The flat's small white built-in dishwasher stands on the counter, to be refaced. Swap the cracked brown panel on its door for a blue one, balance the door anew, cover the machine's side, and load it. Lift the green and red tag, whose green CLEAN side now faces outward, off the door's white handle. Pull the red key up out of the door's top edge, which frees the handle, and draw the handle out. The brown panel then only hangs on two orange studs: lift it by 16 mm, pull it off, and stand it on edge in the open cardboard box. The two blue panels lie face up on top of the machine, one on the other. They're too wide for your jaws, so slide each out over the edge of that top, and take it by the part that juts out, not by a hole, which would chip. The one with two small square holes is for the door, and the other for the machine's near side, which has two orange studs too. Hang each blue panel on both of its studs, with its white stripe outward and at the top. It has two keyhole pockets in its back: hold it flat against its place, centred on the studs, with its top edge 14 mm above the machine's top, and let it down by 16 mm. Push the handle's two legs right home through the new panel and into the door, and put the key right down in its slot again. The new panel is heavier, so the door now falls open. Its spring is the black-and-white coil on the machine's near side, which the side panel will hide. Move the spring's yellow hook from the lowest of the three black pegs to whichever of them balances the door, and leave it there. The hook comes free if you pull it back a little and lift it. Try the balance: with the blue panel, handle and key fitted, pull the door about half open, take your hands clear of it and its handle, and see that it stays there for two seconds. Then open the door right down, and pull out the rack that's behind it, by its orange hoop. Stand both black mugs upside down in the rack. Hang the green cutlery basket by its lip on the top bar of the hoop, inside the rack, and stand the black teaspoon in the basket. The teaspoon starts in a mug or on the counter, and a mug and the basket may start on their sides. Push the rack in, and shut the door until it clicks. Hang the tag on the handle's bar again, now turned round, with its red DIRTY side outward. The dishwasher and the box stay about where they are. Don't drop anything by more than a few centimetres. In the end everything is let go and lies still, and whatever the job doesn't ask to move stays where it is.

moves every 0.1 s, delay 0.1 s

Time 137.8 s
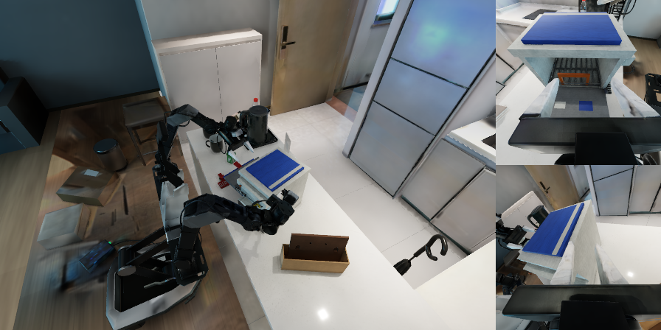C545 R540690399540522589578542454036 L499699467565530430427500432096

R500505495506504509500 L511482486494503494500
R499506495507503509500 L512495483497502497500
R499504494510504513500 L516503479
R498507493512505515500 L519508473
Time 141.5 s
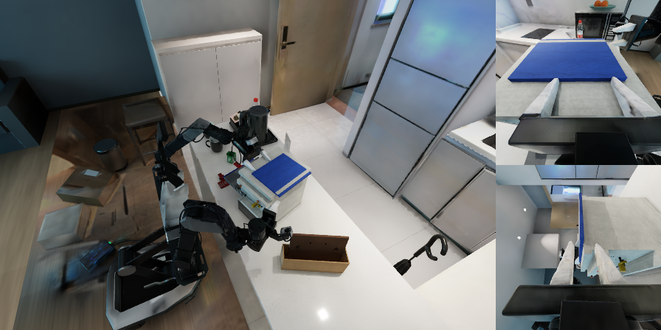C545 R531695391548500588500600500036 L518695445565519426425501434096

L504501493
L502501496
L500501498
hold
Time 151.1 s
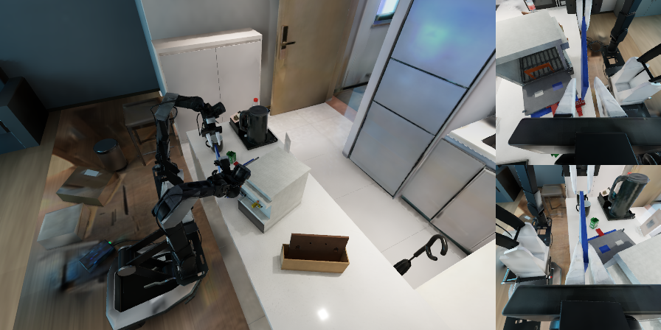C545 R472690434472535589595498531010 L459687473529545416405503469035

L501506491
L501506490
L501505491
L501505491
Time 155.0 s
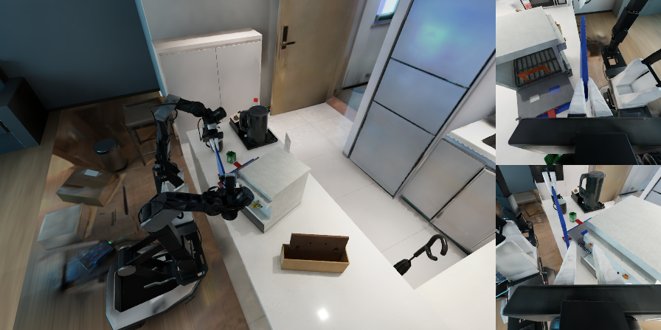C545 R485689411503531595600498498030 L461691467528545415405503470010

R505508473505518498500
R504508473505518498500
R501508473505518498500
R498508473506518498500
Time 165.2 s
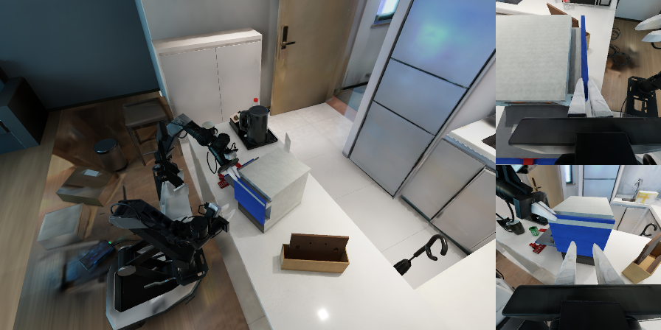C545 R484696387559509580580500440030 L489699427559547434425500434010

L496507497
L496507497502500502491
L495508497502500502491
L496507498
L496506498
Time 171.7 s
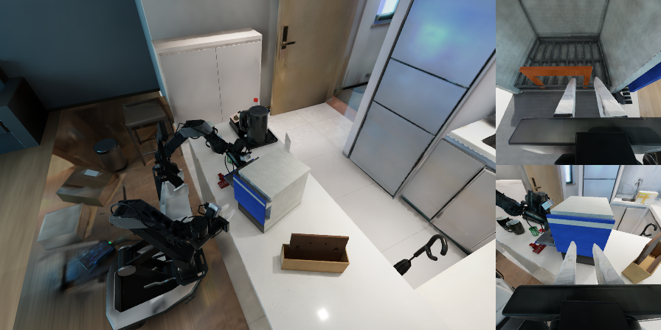C545 R484696387559509580580500440030 L507727452561537430424500434036

L503504492
L501502494500500500464
L500501496500500500464
L500500496500500500478
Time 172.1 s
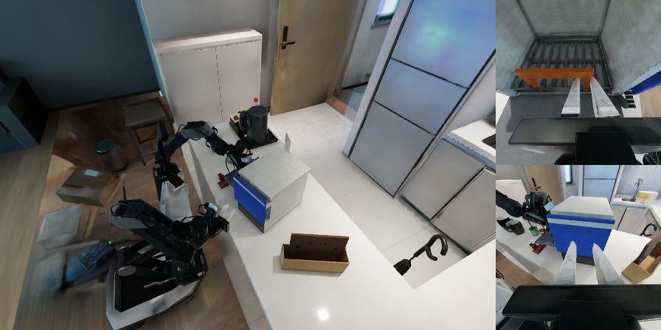C545 R484696387559509580580500440030 L508728450561537430424500435016

L501500498500499500491
L502500499500499500491
L502500500500499500491
hold
hold
L502500499
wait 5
L492500511
L482500522
L484500520
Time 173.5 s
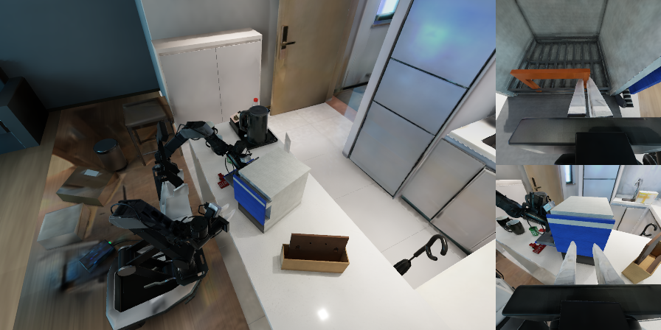C545 R484696387559509580580500440030 L506728451561536429424500435010

L483501523
L479500527
L483501523
L483501523
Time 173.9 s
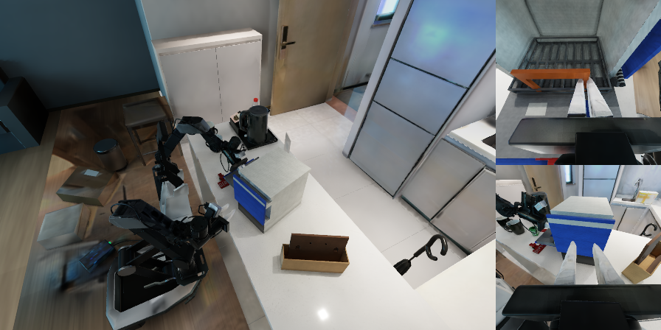C545 R484696387559509580580500440030 L499728459561537429424500435010

L480500527
L484501523
L483501523
L479500527
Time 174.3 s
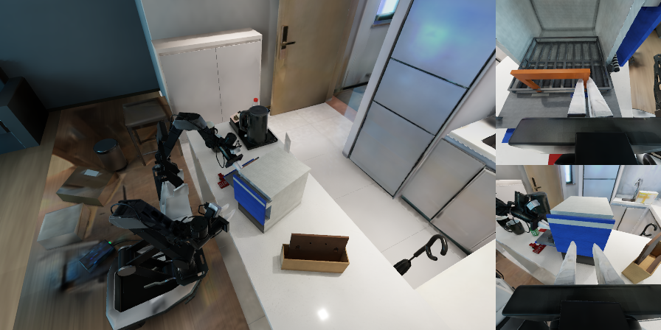C545 R484696387559509580580500440030 L492728467560537429424500435010

L484501523
L484501524
L479500527
L484501523
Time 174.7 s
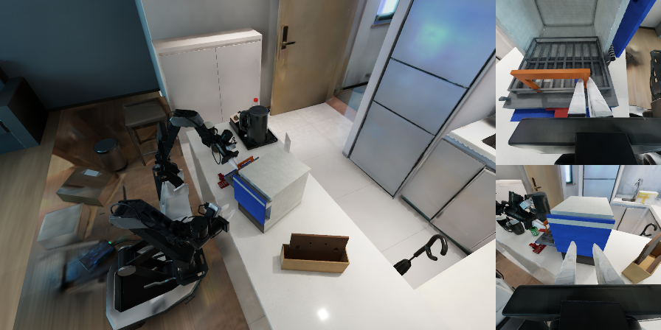C545 R484696387559509580580500440030 L484728476560537429424500435010

L487501520
L486501519
L485501522
L487501520
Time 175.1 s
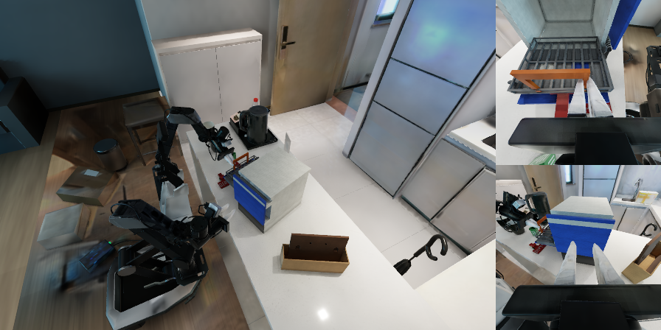C545 R484696387559509580580500440030 L479728481560536429424500436010

L492501513501499500527
L497501508501499500527
L499501503500499501521
hold
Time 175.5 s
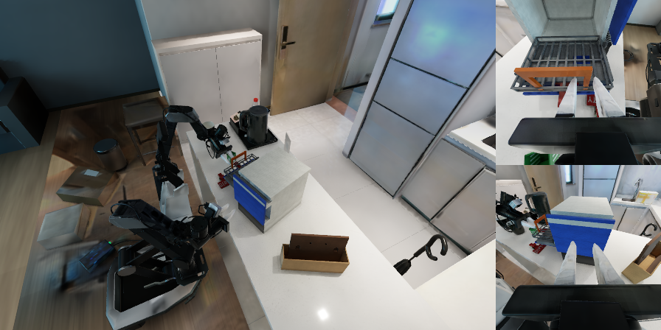C545 R484696387559509580580500440030 L477728485561537430424501435034

hold
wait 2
L494496507
L490494512
L490492514
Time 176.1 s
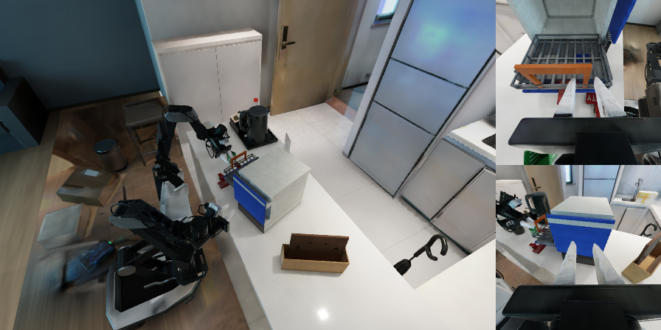C545 R484696387559509580580500440030 L476728487561538430424500435036

L492493511
L493495508
L494496507
L495497506
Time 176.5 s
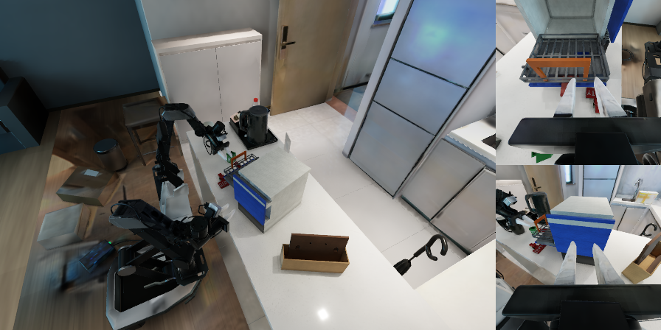C545 R484696387559509580580500440030 L473725491561538430425500434036

L495497506
L495497506
L495496506
L497498503
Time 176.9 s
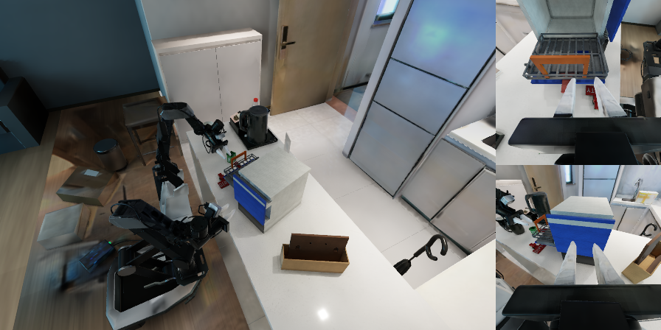C545 R484696387559509580580500440030 L471724493561538430425500434036

hold
hold
hold
hold
L495502514501496502540
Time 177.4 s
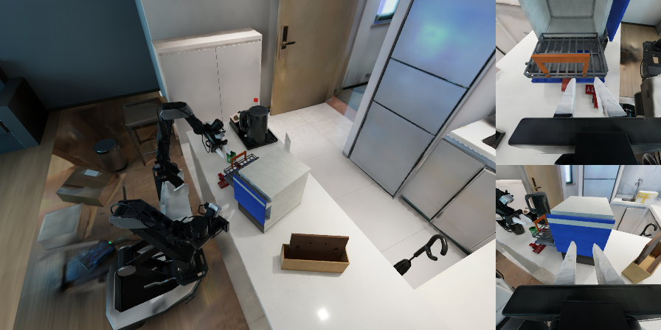C545 R484696387559509580580500440030 L470724494561538430425500434036

L490505528502491505540
L488505535502489506540
L491501536502488504533
L493497538502487503521
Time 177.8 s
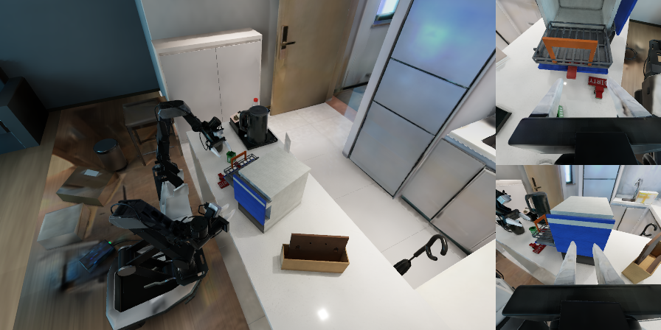C545 R484696387559509580580500440030 L467725503565542437432497427087

L493495539501486502508
L496496525501491501500
L495497525501492501500
L494496531501490502500
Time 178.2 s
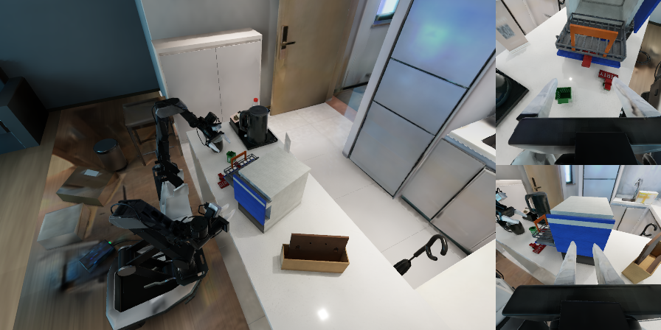C545 R484696387559509580580500440030 L464724515573545448443497418101

L494494540501486501500
L497494526502491500500
L496495525502492500500
L494495531501490501500
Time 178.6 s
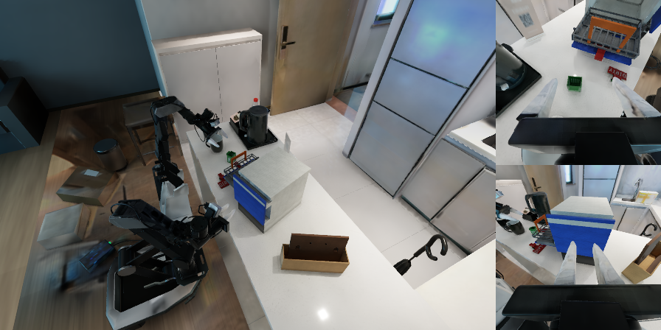C545 R484696387559509580580500440030 L461723526578547458455496411101

L492494540502486501500
L495496526502491500500
L494497525502492500500
L491498531501489501500
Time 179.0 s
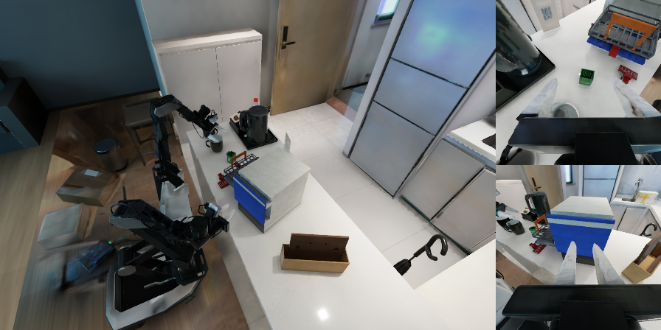C545 R484696387559509580580500440030 L458722538582549470468497405101

L488498540502486502500
L493497526501492501500
L492498525501492501500
L488501530502490502500
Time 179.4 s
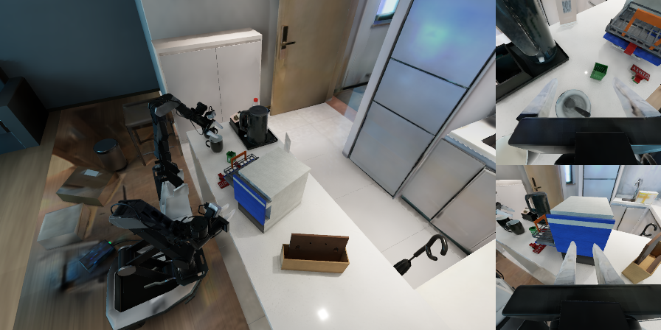C545 R484696387559509580580500440030 L455722548584551482480498402101

L484502537502487503500
L490501524501492502500
L489503524500492502500
L485506529500490503500
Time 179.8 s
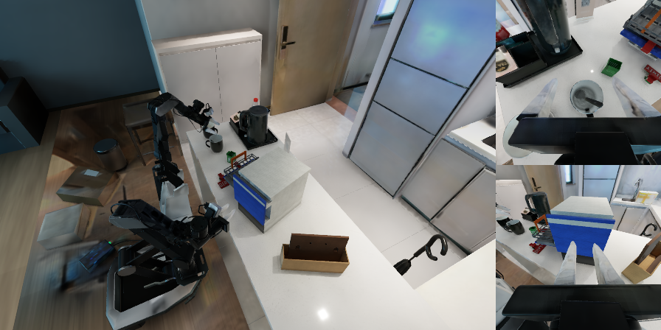C545 R484696387559509580580500440030 L450723558584553493493499400101

L481507536501487504500
L488504523501492503500
L487505521500492503500
L482508526500491504500
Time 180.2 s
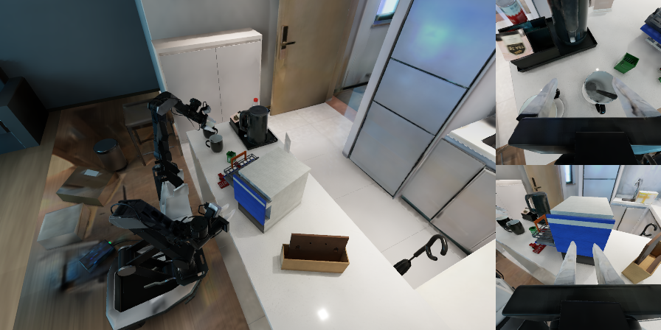C545 R484696387559509580580500440030 L444725568582557504505499400101

L477511532500488505500
L485507521500492503500
L484508519499493503500
L479510523499491505500
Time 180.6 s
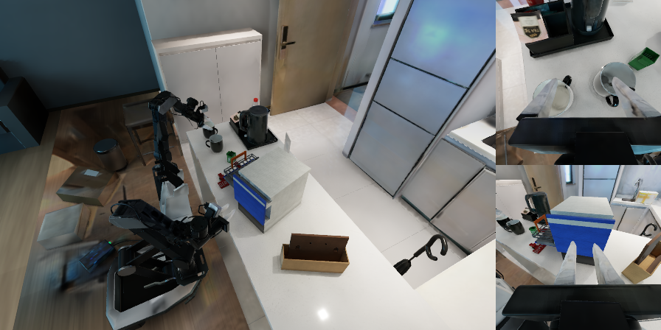C545 R484696387559509580580500440030 L437728577578561513517500401101

L475513527499489506500
L484509518500493503500
L487508514499495503500
L487508512499495503500
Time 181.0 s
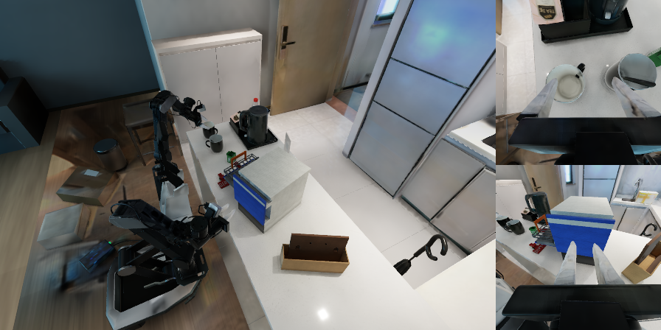C545 R484696387559509580580500440030 L429731584573565521528500404101

L486508512499495503500
L488506510500496502500
L491506509499496502500
L493505507499497502500
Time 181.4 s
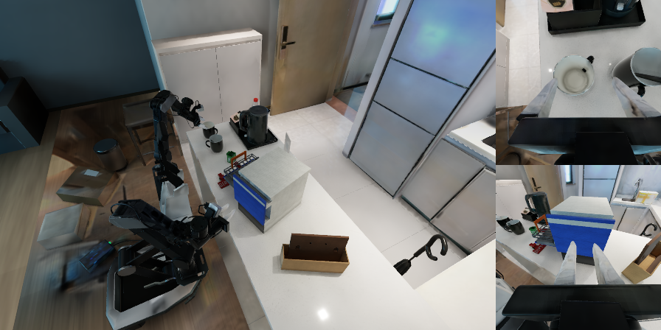C545 R484696387559509580580500440030 L425734587569568524533500406101

L494504506500498502500
L493504507500498502500
L494504507500497501500
L494504507499497501500
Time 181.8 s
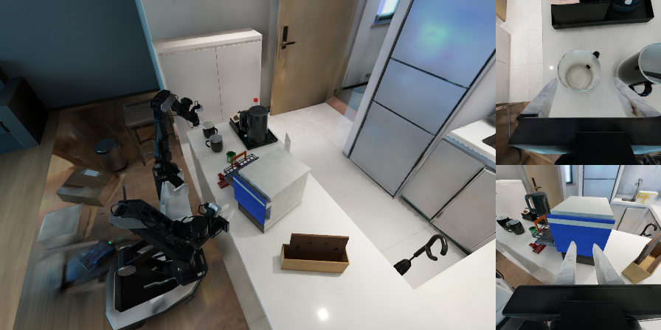C545 R484696387559509580580500440030 L422735589567570526536500407101

L496502504
L498502503
L500501502
L500501502
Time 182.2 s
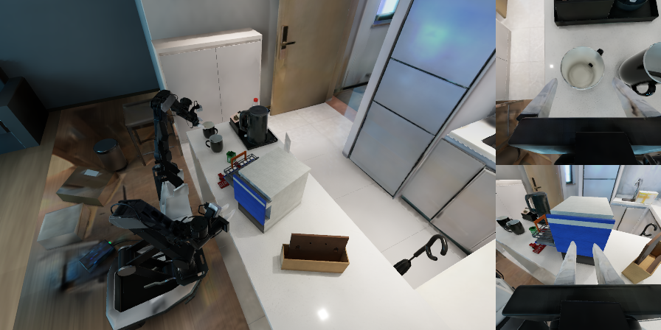C545 R484696387559509580580500440030 L421736590566570527537500407101

L500500502
L500500502
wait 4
L506508503
L511514505
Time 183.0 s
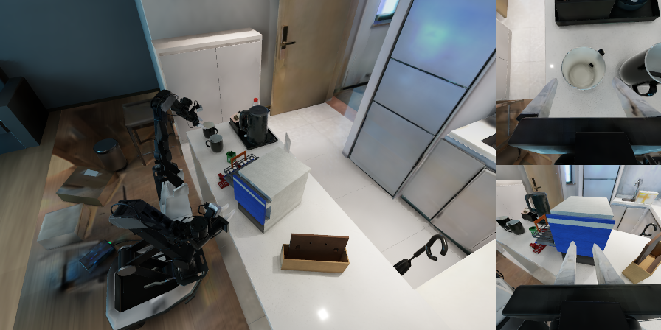C545 R484696387559509580580500440030 L421736591566570527538500408101

L514517504
L510511499
L508508499
L508508500
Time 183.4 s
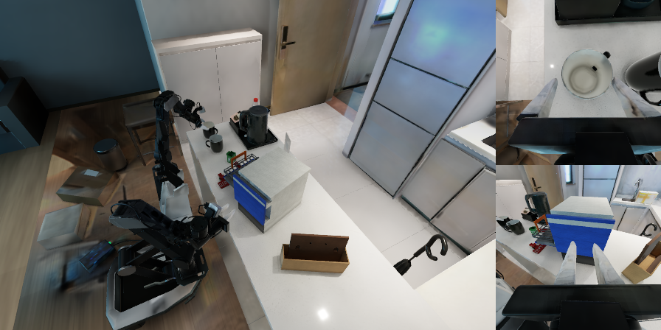C545 R484696387559509580580500440030 L424741593566570528539500408101

L508509500
L507509499
L507507499
L507507499
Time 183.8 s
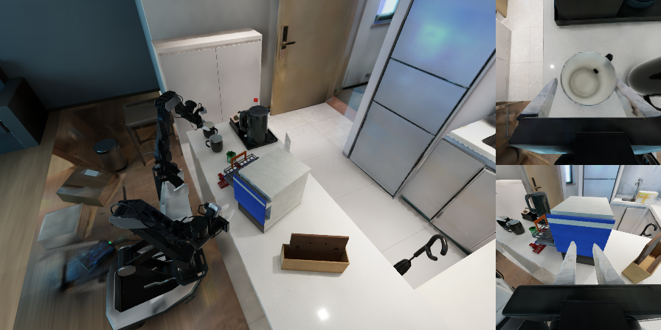C545 R484696387559509580580500440030 L426743594566570528539500408101

L507507499
L505506499
L503504498500501500460
L502501498500501500460
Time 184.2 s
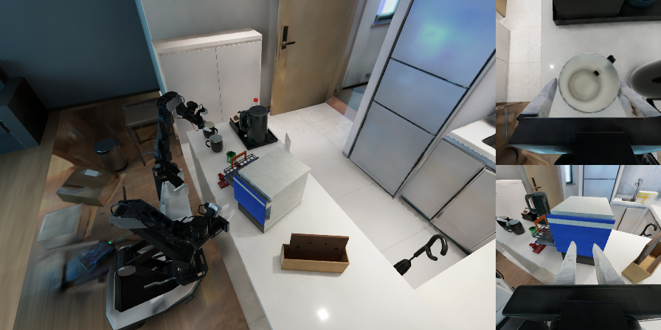C545 R484696387559509580580500440030 L428745595566570527538500408096

L501501498500501500460
L501501498500500500460
L502501498500500500460
L501501498
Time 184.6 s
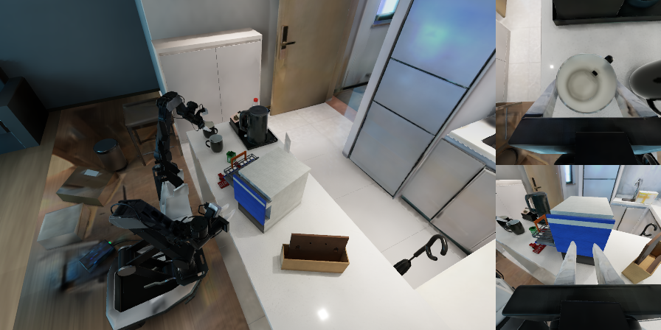C545 R484696387559509580580500440030 L428745595566570527538500408091

L501501498
L501501498
hold
hold
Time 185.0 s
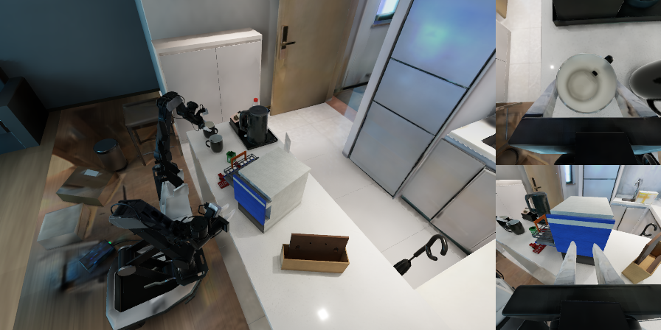C545 R484696387559509580580500440030 L428745595566570528538501408091

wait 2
L501486498
L502471497499499500490
L503458499500498498490
L505460506504499496490
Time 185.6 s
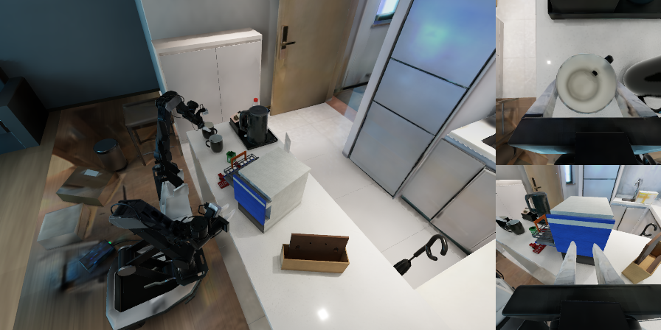C545 R484696387559509580580500440030 L428743592563574524540496408091

L510459503502495494490
L513460495496491493490
L514461493498493493490
L513461492497493492490
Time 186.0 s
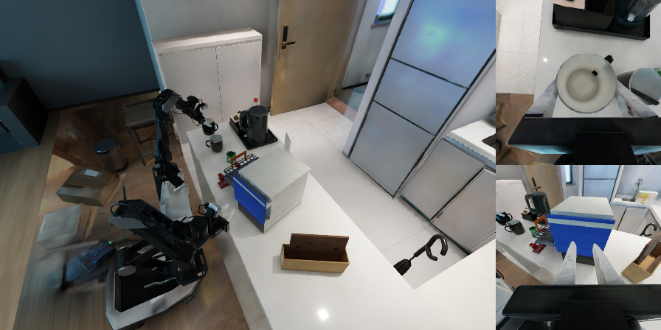C545 R484696387559509580580500440030 L430732589564572526548488413091

L511465489492490491490
L511467486490490491490
L511468486490491491490
L510472485489492492490
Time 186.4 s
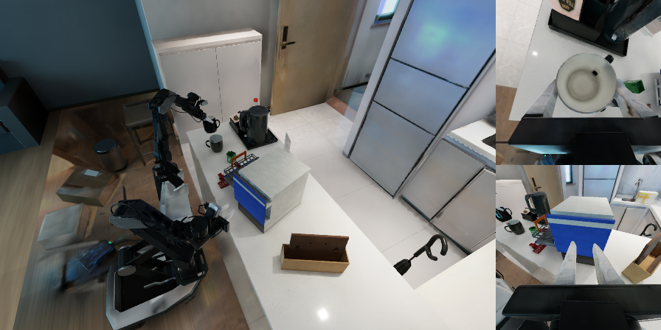C545 R484696387559509580580500440030 L434724583566571524559470425091

L508474485489492492490
L508476485488492493490
L507477486487492493490
R503488510501497499540 L507480489490494494490
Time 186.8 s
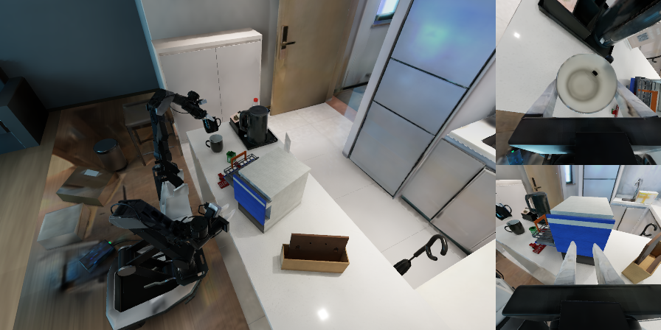C545 R484696387559509580580500440030 L436719576568571517566451443091

R506477519503493497540 L506482492492496494490
R506470527503489496540 L506483492493496494490
R505481519502492498539 L504485496496497495490
R505482521503493500527 L504485495496498496490
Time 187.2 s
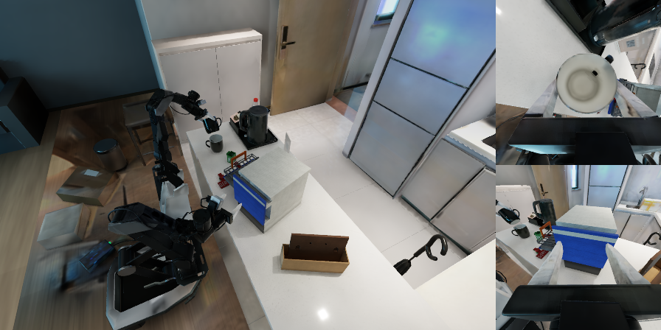C545 R486689393554504584584498446082 L437717571570571511567440457091

R508480526505493502512 L505485494493496496490
R508476532506491502500 L506484492492496495490
R506484523504493502500 L505485495496498495490
R506487525504494504500 L505485495496498496490
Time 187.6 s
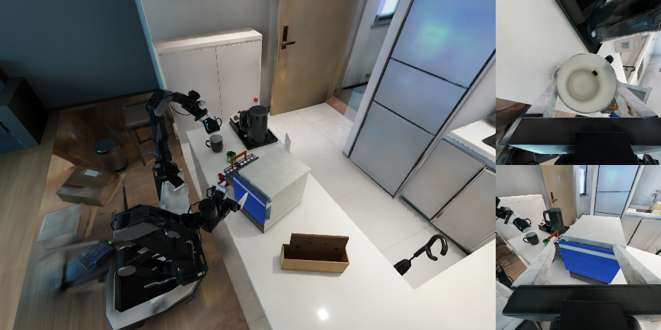C545 R489681402546500589589503454101 L438716568570571506569434468091

R507486530505494506500 L505485494493496496490
R507484536506492506500 L506485492492496495490
R505489526504494504500 L505486496496498496490
R505493528503495505500 L505486495495498496490
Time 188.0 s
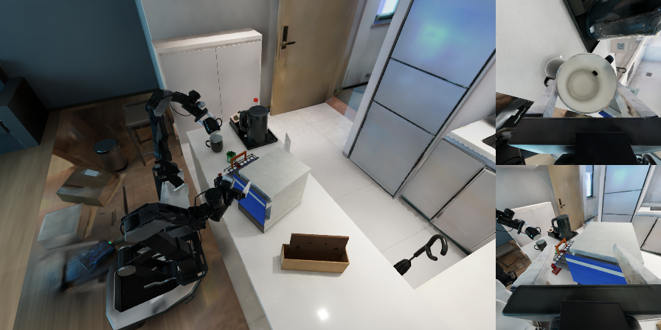C545 R491676413540497592591512461101 L438715565571570501569430481091

R505492533504495508500 L506485494493496496490
R504491540505494509500 L506486492492496496490
R503495529504495506500 L505486495495498496490
R501498530503495506500 L505486494495498496490
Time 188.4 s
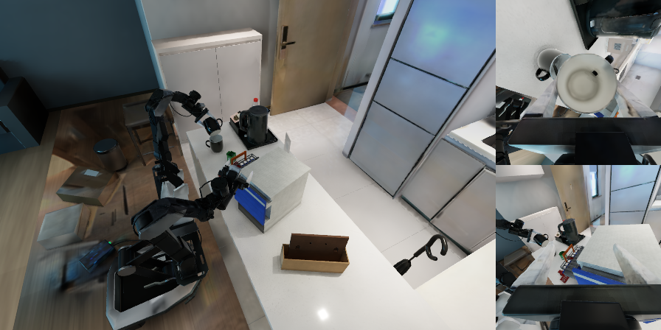C545 R493672424535495593591523467101 L439714561572570496569428494091

R502498534504496508500 L506486493493497496490
R500497541504495509500 L507486491491497496490
R500500530502496507500 L506486495495498496490
R498502530502497507500 L506486495495498496490
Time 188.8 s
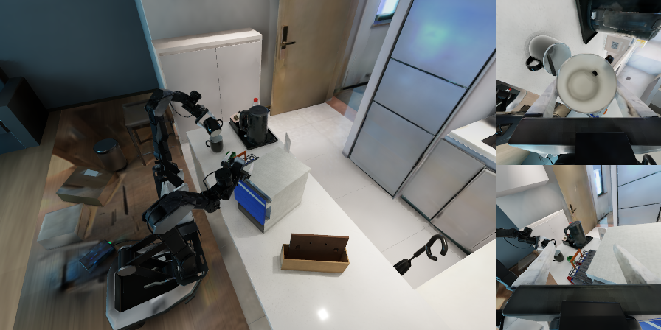C545 R494671436531493595590534473101 L441713558572568491569428507091

R498502534503497509500 L507486493492497496490
R495503541504495509500 L507485491491498496490
R497504531502497506500 L506487495495499497490
R495506530502497507500 L506487495494498497490
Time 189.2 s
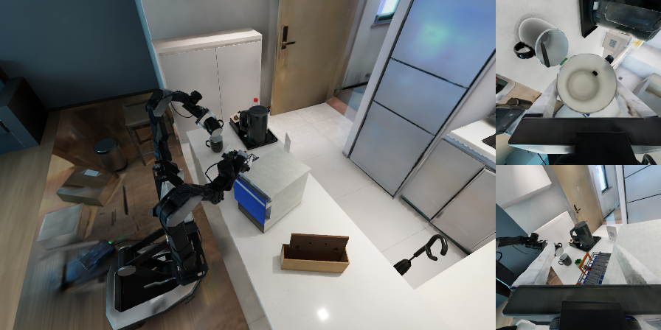C545 R493671448529493595586545477101 L442711554573566485568429519091

R493505534503497509500 L507487493491497497490
R491506540503497509500 L508487491490498497490
R493507530501497506500 L507489494494499497490
R491508529502497506500 L507488494494499497490
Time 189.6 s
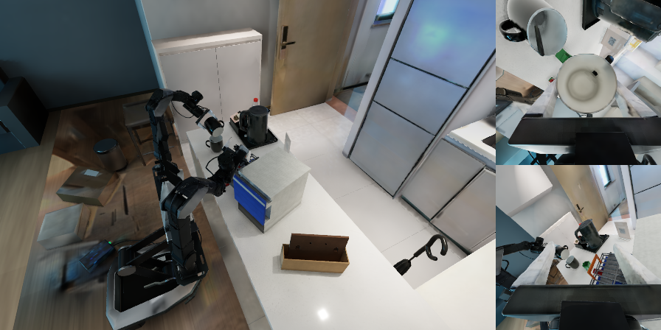C545 R491673460527492596581555481101 L443710551574564480567433531091

R490508532503498508500 L508487492491498497490
R486510539503497509500 L509486490490498498490
R489510529501498507500 L507488494494499498490
R488510528501498506500 L508488493494499497490
